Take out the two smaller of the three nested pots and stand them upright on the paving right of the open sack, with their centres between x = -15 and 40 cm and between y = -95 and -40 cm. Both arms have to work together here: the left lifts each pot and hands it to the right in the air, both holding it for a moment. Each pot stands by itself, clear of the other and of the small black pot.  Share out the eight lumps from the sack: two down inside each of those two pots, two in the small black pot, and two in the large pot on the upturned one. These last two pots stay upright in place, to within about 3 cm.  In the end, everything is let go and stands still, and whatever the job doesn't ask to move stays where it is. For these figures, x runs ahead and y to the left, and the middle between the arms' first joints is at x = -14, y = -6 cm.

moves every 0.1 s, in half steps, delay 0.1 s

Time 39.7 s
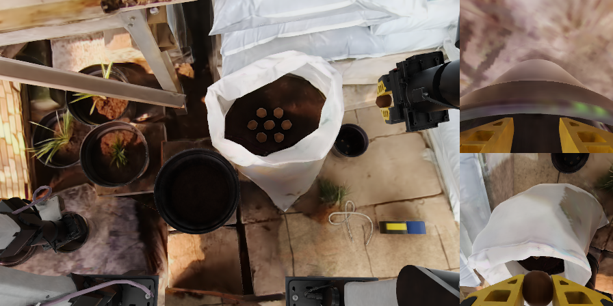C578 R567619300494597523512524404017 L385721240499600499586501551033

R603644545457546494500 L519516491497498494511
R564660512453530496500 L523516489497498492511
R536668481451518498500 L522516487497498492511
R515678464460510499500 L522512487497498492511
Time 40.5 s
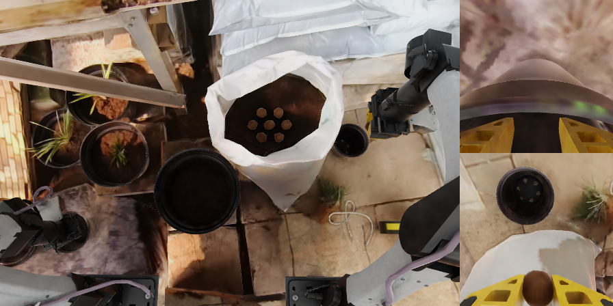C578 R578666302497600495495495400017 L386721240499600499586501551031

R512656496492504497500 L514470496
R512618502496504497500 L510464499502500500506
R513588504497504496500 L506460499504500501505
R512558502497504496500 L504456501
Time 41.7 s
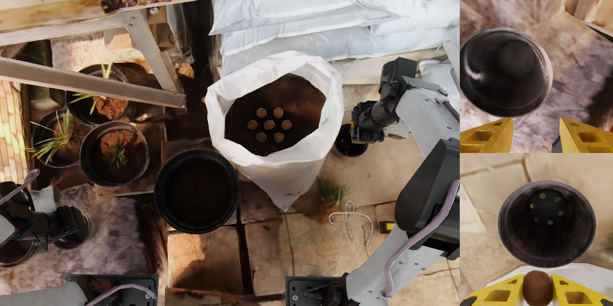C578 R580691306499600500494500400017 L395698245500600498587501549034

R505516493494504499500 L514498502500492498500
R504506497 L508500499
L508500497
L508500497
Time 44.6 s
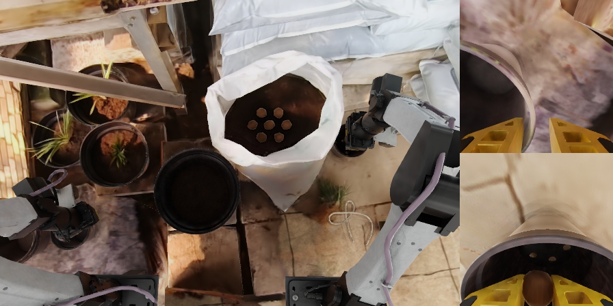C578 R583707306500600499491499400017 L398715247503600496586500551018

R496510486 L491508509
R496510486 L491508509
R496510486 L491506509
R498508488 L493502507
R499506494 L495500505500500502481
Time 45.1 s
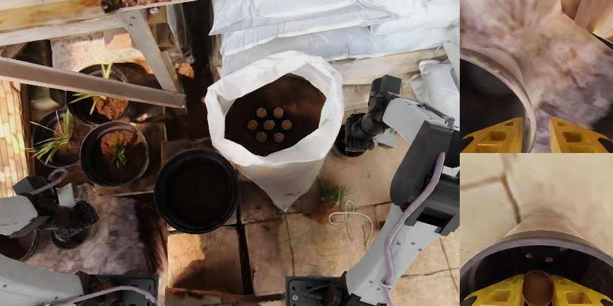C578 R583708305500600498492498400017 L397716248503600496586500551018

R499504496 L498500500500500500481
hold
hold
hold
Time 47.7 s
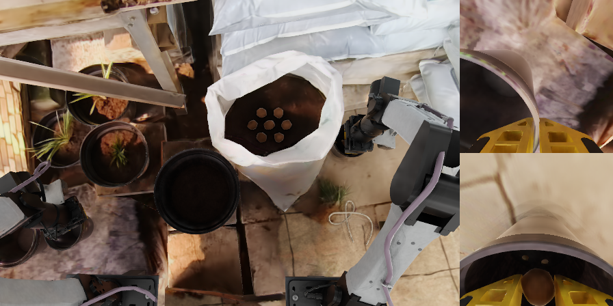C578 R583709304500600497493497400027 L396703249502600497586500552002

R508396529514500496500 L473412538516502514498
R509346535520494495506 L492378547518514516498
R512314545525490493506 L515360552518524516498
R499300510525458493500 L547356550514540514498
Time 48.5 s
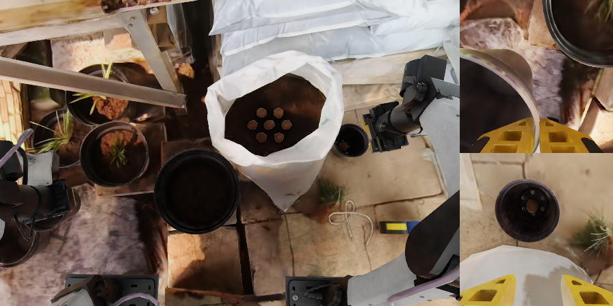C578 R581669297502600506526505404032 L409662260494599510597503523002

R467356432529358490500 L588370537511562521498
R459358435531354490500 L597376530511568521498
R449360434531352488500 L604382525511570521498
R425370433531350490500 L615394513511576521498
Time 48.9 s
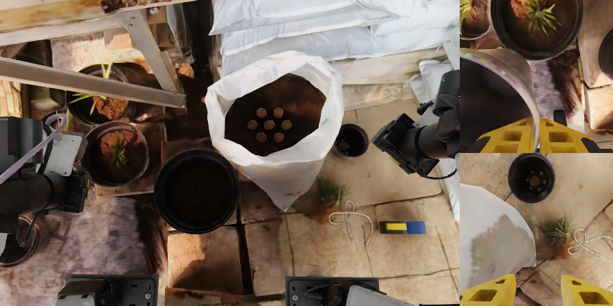C578 R576645281498599516585511448032 L429637265492598519597512480002

R409372435533350490500 L622404506511580523498
R380376443539352493500 L628428493509584525498
R353380445544352496500 L633446484508588527498
R329398440540362501500 L631472469508588529498
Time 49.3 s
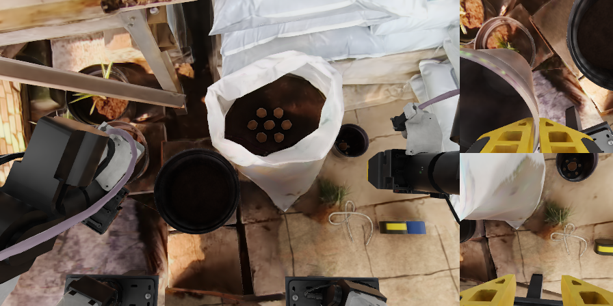C578 R564631270488597519599510509032 L450623262496596528579520442002

R318414437537372503500 L630488459508590529498
R318426437535382505500 L624510443510588531498
R324432438533392506500 L621522436510588531498
R348438449531410504500 L616534430512586531498
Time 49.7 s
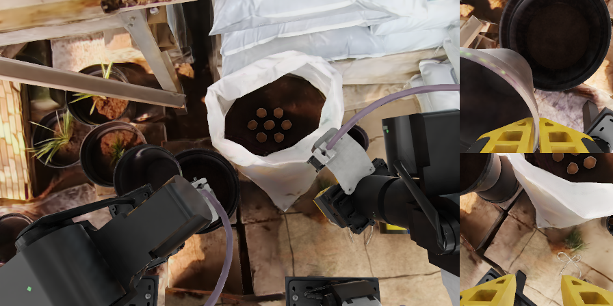C578 R531620259473594520563502577032 L475621250501595532530530409002

R372440462531424502500 L616542430514584528498
R415452481528448500500 L603546438515572524498
R443464493522464501500 L590548446515562522498
R472472500516482502500 L564540467515544518498
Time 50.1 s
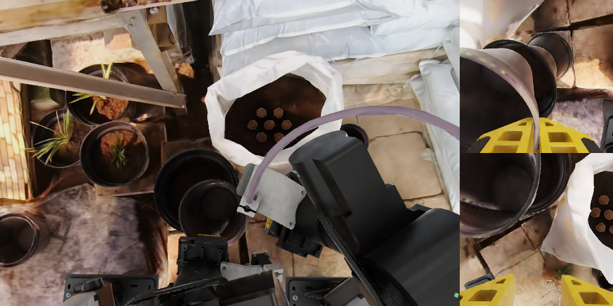C578 R515615255467592520535492593032 L493625238508593535491536407002

R484472502512490502500 L550536481512532515498
R492474499511494505500 L528528498510518513498
R492474497509494505500 L513524504508510511498
R491476495507494507500 L507520507505506509498
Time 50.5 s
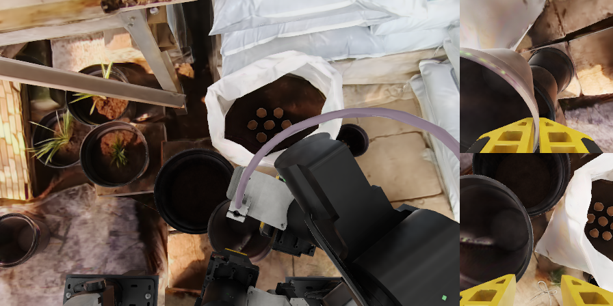C578 R513615256468592522532488594032 L500627233511592537475539411002

R491476495507494507500 L505520507505504509498
R493480493505494507500 L505520507505504509498
R493484493503496506500 L505520507505502507498
R495488495503496506500 L503518506505502507498
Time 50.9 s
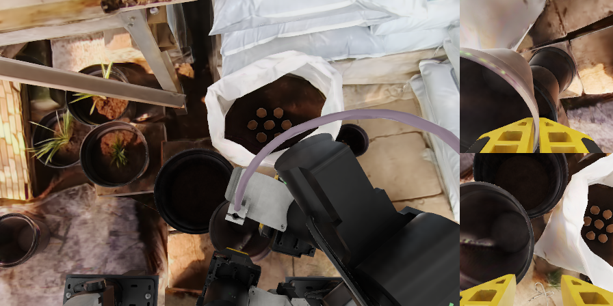C578 R513613256467591524530486594032 L500628234511592538474539412002

R497492494 L500514502503502506498
R499496496 L500506500
hold
hold
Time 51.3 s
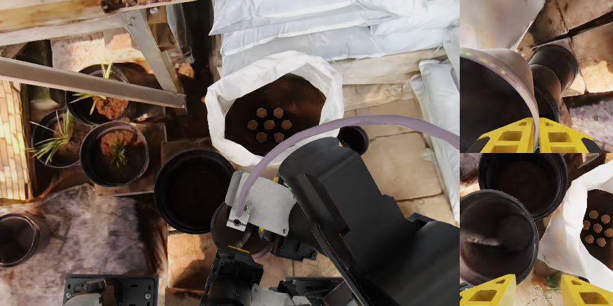C578 R512611255464590524529486595032 L500630234509592539472540413002

hold
hold
R496512499496502499500
R492520497494502497500
R482542498491502493500
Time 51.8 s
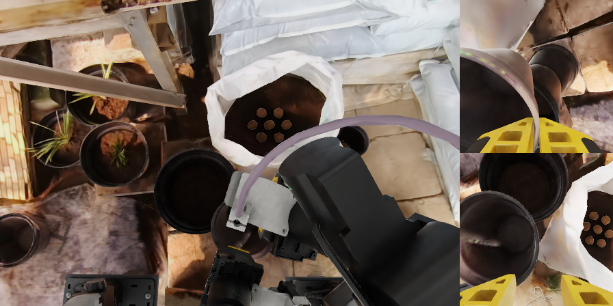C578 R512611255464590524528486595032 L500630234509592539472540413002

R476562499487504490500
R478574505486506488500
R485572512490510489500
R492560513495510491500
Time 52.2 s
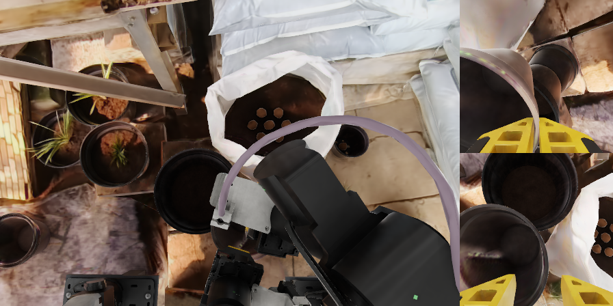C578 R507617256464591522526488596032 L500630234509592539472540413002

R494550513495508493500
R496536513497508494500
R497528510497506494500
R503524506497506492500
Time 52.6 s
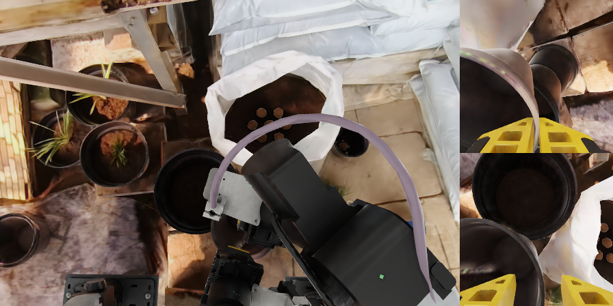C578 R505621258463590523528487595032 L500630234509592539472540413002

R504524503495506493500
R504524501495506493500
R504524501495506493500
R504526501495506493500
R504526501495506493500
R504520501495504493467
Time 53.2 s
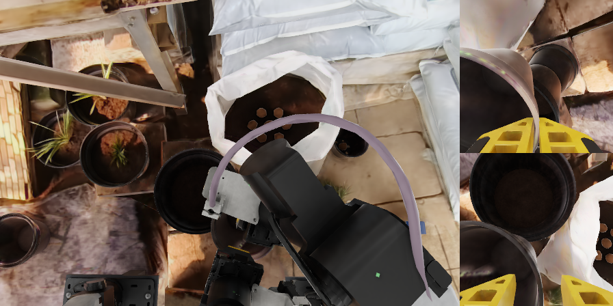C578 R505623258465591523529487595032 L500630234509592539472540413002

R502512502497504496467
R502506500500502498490
R502504500498502498495
R502502500498502500495
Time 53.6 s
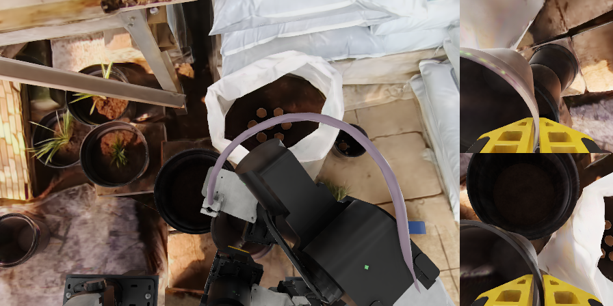C578 R505624258466591523529487595005 L500630234508592539472540413002

R502500500498502500495
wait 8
L502498502500500500524
L502498502500498500524
L502498502500498500516
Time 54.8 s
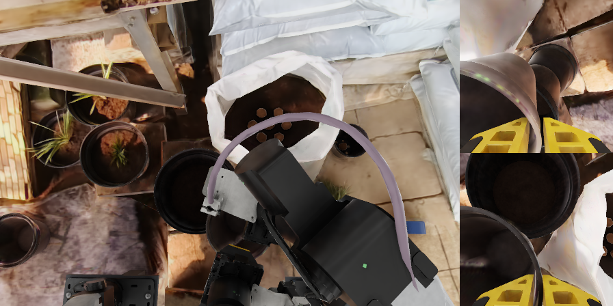C578 R505625258467592522531489594004 L500630234508592539471539413024

R498496500 L500496502
R498496500504496499496 L500494502
R498496500 L500494502
R500496502 L504484497501500496500
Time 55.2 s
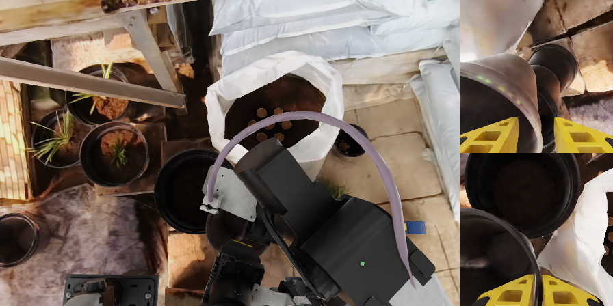C578 R505625258467592522531489594004 L501630234508592539471539413025

R500496502 L507476493501500494500
R500496502 L510456487501498492500
R500496502 L508444483501498490500
R510496511 L482458504499488496506
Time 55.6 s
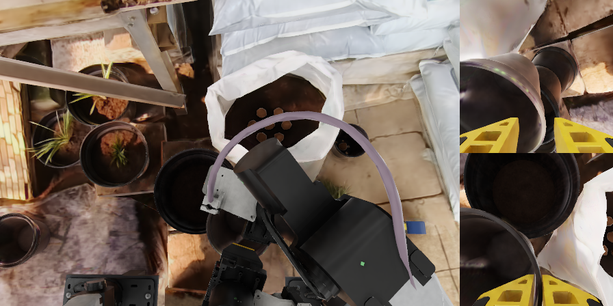C578 R505625258468592522531488594004 L502624232512591539473540413025

R519496522504500499496 L456478530499478504506
R551496534504510501496 L430494566497462506500
R576496540503520504496 L418494594494450503500
R600498511500544512496 L402496610494440499500
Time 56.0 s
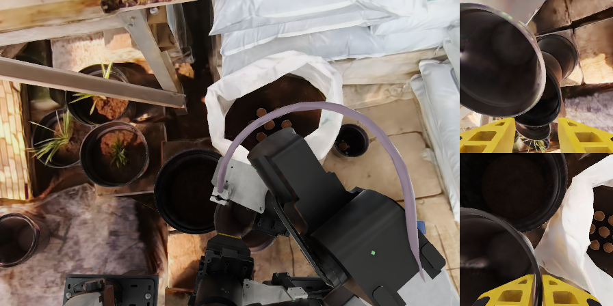C578 R510624263469592525535486593004 L495622239502592539484539409031

R612502477497564521496 L390498613491436495500
R623500455497586527496 L380504603487434494500
R629500455498604531496 L375514593485436494500
R641506453496614529496 L368522572483438494500
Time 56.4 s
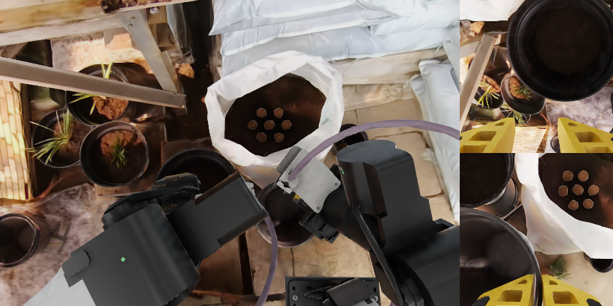C578 R534623260475587542571488569004 L473621263486593534527536411031

R649512454495620527496 L363530561481440492500
R652518448495620523496 L359540545481442492500
R653522439493618521496 L359546535481442490500
R644532429491610525496 L361554520482444488500
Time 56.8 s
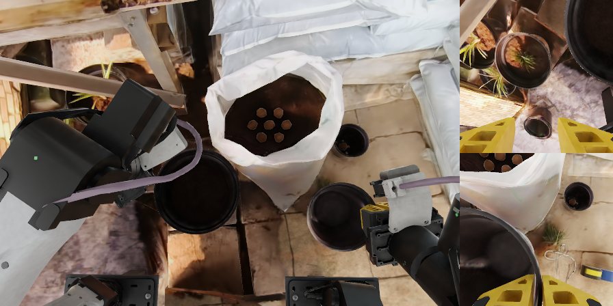C578 R559623253498585552599494514004 L451625274478595522558531425031

R631542426494602529496 L362558512484444486500
R606558430499584534496 L365566498484446484500
R589568438503570538496 L367570489486446484500
R580582447507558537496 L372578477485448482500
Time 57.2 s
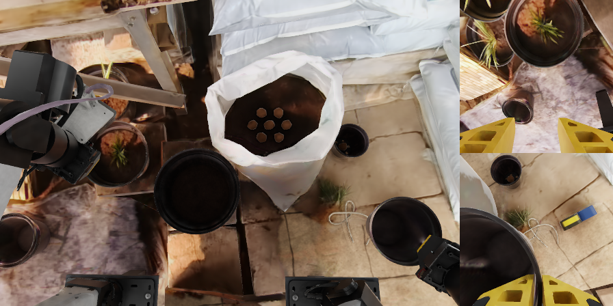C578 R586631236519589541583508444004 L421633277477597508586524455031

R581588453510550531496 L375582470487450481500
R579598455512544527496 L380584459489450479500
R579604453511540523496 L385586453491452479500
R578606451511538521496 L391588442493452479500
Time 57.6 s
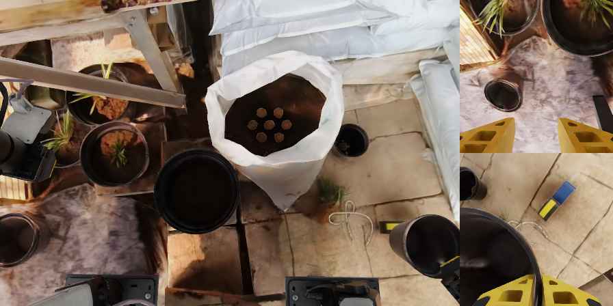C578 R601644228520591537562518424004 L400642273481598499597518483031

R580608451511538521497 L395590435495452478500
R577610454510538517496 L401592426499452478500
R571616456510538517497 L407594422501452480500
R537632471509530521497 L416594414501454480500
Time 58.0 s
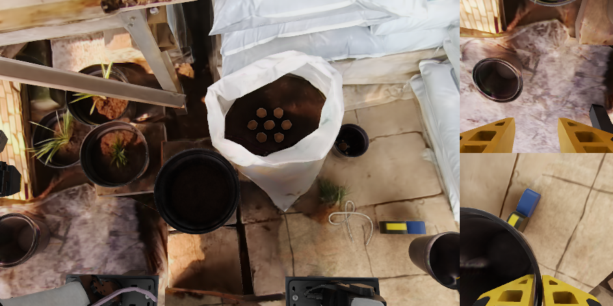C578 R620665217523591534542522412004 L375657261489599494597512520031

R510648483509524521497 L421594410503454479500
R491640495506516517497 L423594407505456479500
R488624498506510511497 L425594407508456481500
R500586498504508501497 L436596416508462481500
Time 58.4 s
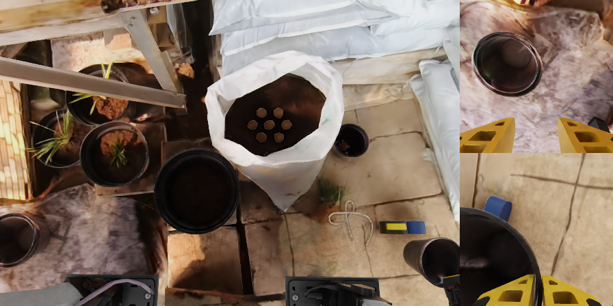C578 R625687215524591534535524410004 L357671246496600493587507549031

R506562497501506496497 L448596426508466483500
R502542498502506498497 L469592450508478485500
R492538501503506504497 L482586468509486489500
R484538502505506507496 L490568487509496495500
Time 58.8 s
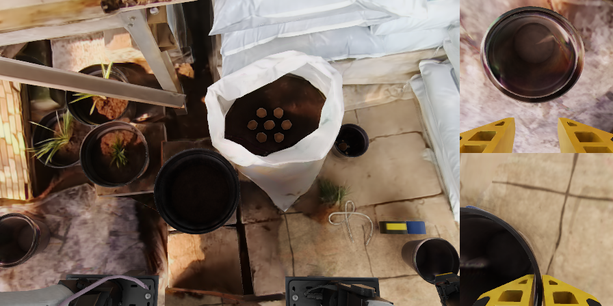C578 R629694214529590533536521409004 L349684235503600493577502563031

R484536502505506507497 L497556496510500497500
R486526502505504505497 L506536501510502497500
R490516501504504503497 L512526502507504495500
R490512501504504503497 L516520500507504495500
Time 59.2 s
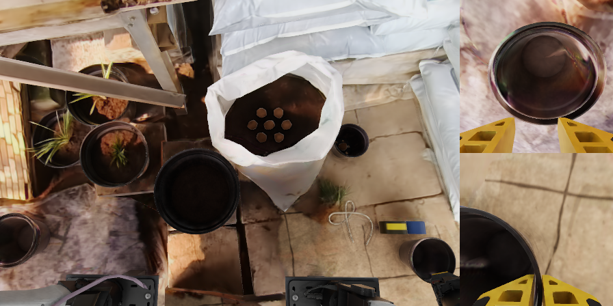C578 R629697214531590532536520409004 L345691234499600496576503565031

R488512502505504505497 L520518499505504493500
R484512502505504505497 L524518497505504491500
R486512502505504505497 L524518497505504491500
R484510502505504505497 L524518497505502491500
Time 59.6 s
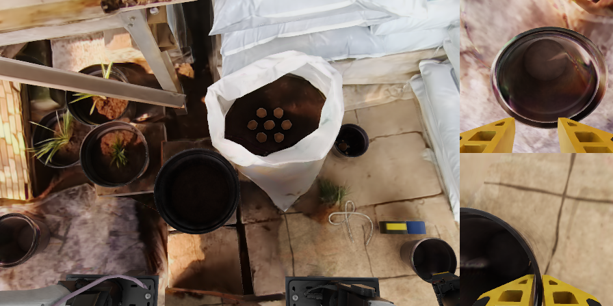C578 R630697214531589532536520409004 L344691235498600497576504565031

R486510502505504505497 L524518497505502491500
R486510502503504506522 L518512498505502493500
R486510504503504506522 L510508501
R488508504503502506515 L504504501
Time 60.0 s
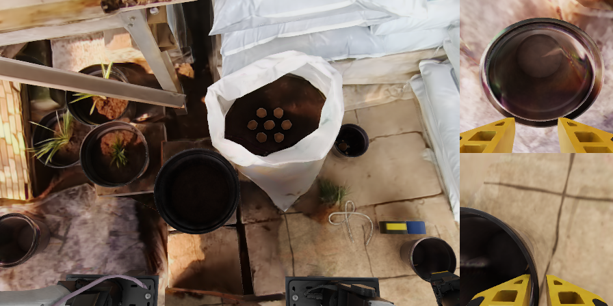C578 R628699214530590533534522409023 L347693234501600499576500565031

hold
R504496499
R504496499
R507484495499500496500
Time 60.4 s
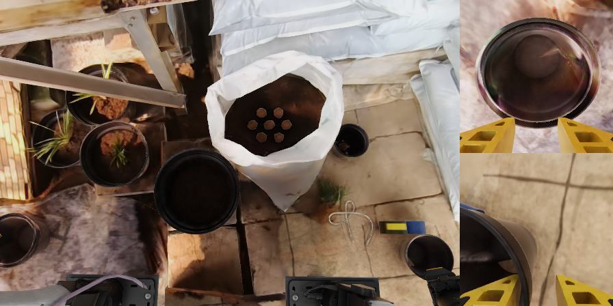C578 R627699214529590533534523409024 L347693234502600500577499564031

R511474490499500492500
R513448478496500486500
R518422469495498480500
R501428478496496488500
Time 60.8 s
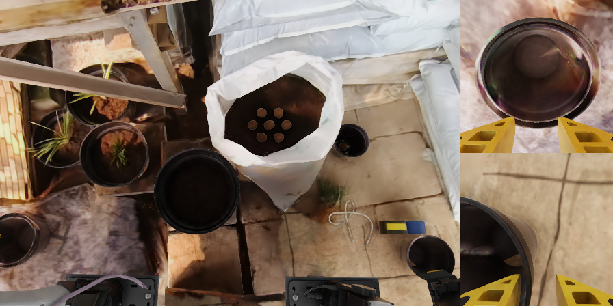C578 R626696212529590533531523408024 L347693234502600500577499564031

R485448490500494500500
R494466497500492498500
R511474494499494492500
R524476495496494488500
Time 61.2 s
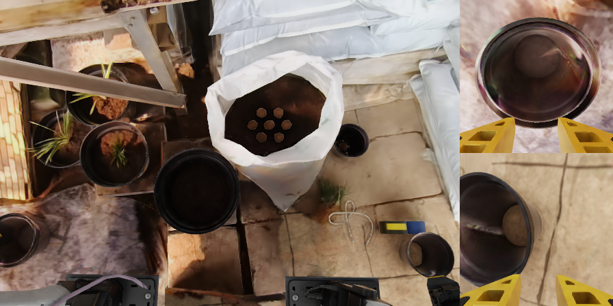C578 R621691210526591534530526408024 L347693234502600500577499564031

R522478495496494488500
R522478495496494488500
R522478495496494488500
R518480498499496490500
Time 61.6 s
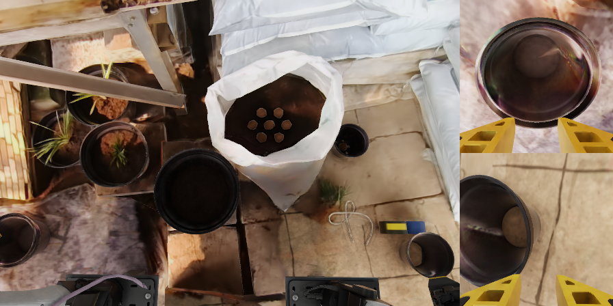C578 R623689210527590533532524408024 L347693234502600500577499564031

R512488498499498494500
R504496499
hold
hold
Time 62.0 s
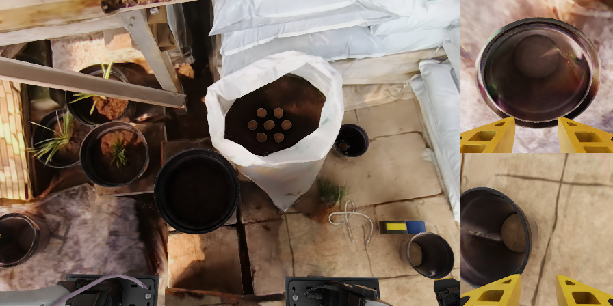C578 R624688210529590533534523409024 L347693234502600500577499564031

hold
R508486499499500496513 L506512497498500498500
R514470496499500492513 L510522497497500496500
R513436506498500488507 L519550493495500493500
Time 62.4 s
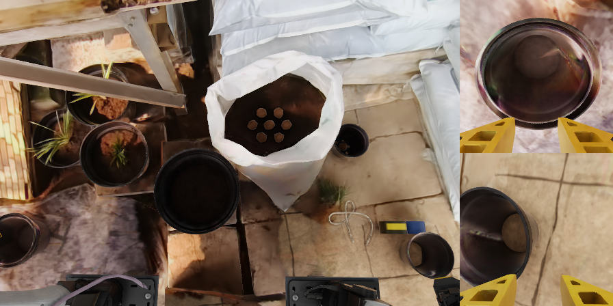C578 R625686210530589533534523409036 L347694234502600499577499564031

R506410517496498484500 L525572491495500491500
R468402551499496490500 L517584492495500493500
R434408579502494498500 L507582495496500497500
R398426598503496508500 L498576498
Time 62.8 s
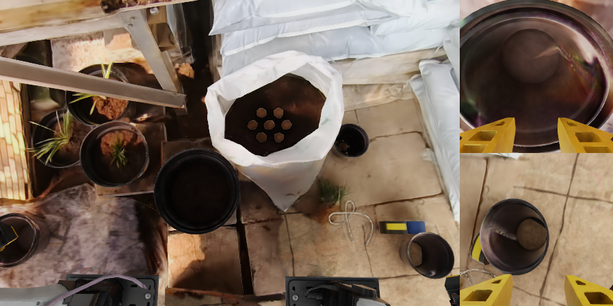C578 R620670217534588535540520411037 L350708233505600498577497564031

R380444601502500516500 L500574498
R364458599503504524500 L496558499498500502500
R359466595502508530500 L492542501499500506500
R358464585497512535500 L488520502499500508500
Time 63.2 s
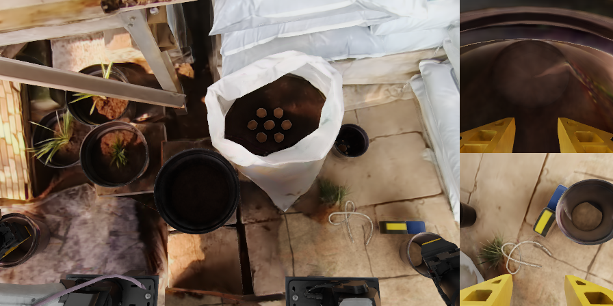C578 R596658237522589541550525417037 L349719234503600499577498564031

R361458581493516535500 L488506502
R374450573488524528500 L494502501
R384448568485530522500 L494500501
R398448568484534514500 L494498501
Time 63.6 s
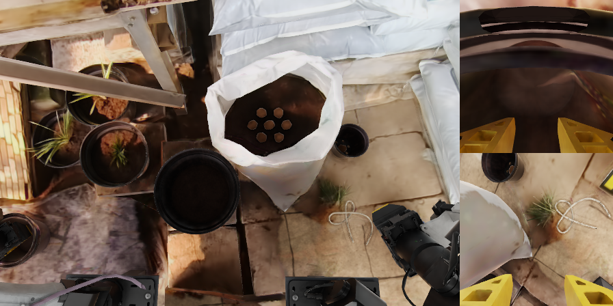C578 R572650250504592539555530422037 L348720234502600499577499564031

R407450573481536509500 L492496501
R410450581484534504500 L492496501
R409448589490530501500 L492496501
R406452599492524501500 L492496503498500502531
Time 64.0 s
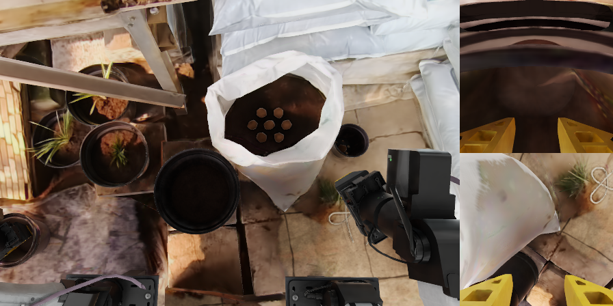C578 R552640263497596529552526418037 L348720234502600499577499564031

R403454606492518503500 L492498503500500502531
R401470620486512504500 L488486504501500504515
R398484628482506504500 L489478506503500506510
R400510630476498505500 L485456506503500508510
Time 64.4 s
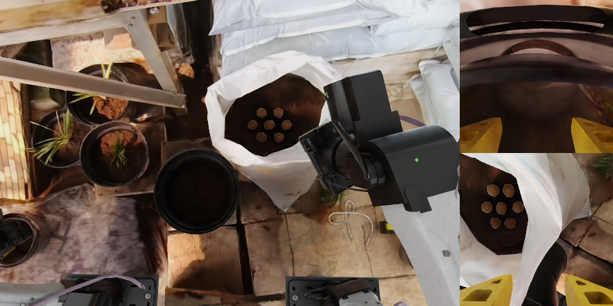C578 R532630284494597522549522416037 L348720234502600498577500564051

R401530624473492508500 L481436507503500508510
R425562572465492507500 L469394512506500513510
R447586523458492506500 L456364518507500521510
R474618471456494500500 L458354518507500521510
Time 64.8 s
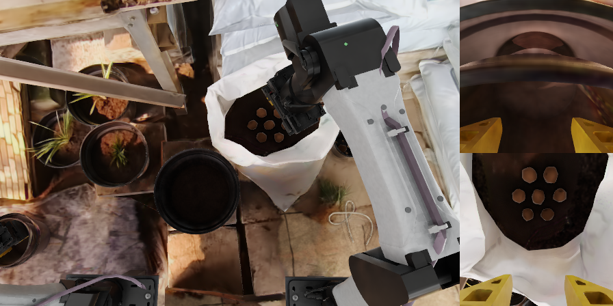C578 R520637299489599503551509414037 L348710234502600498577500564051

R488638455461496497500 L468360514506500515510
R492646467475496495500 L487394506503500508510
R490640489490498497500 L498424502502500502510
R489614506500498498500 L502450502500500502510
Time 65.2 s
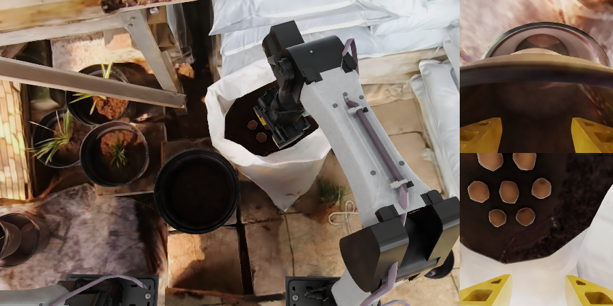C578 R518655297487599494552502414037 L347695234502600498576500564051

R492600501497498496500 L500464502502500502510
R496584497495498495500 L493468505503500506510
R497580492493498493500 L487468506503500510510
R498576488491498493500 L483470508503500510510
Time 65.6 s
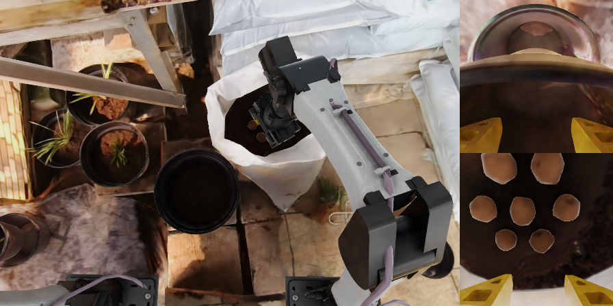C578 R517665300485599499551507415037 L349694233505600497576498565051

R500576486491498491500 L485470506503500510510
R500574484491498491500 L485470508503502510510
R502572484491498491500 L485470508503502510510
R500558486491498493500 L487474506503502510510
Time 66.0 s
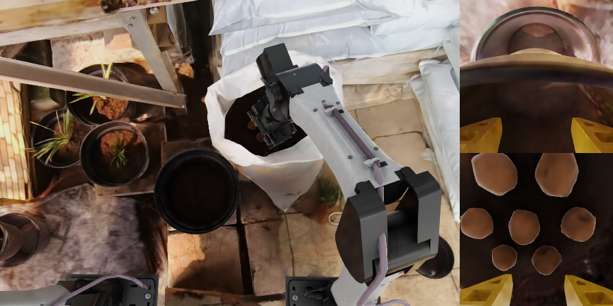C578 R516671301485599499552508415037 L348692234503600498576499565051

R500548488493498493500 L493484505503502506510
R500540488493498493500 L498494502502500502510
R502538486493498493500 L502500502500500498510
R502538484491498493500 L502502502500500498510
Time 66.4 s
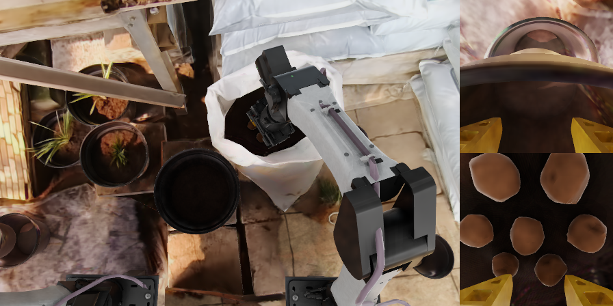C578 R516672301484599500552508415037 L347690234500600499576501565051

R502540484491498493500 L500502502500500500510
R502540484491498493500 L500502500500500500510
R502538484491498493495 L502502500500500498510
R502532484493498493495 L502502500500500498510
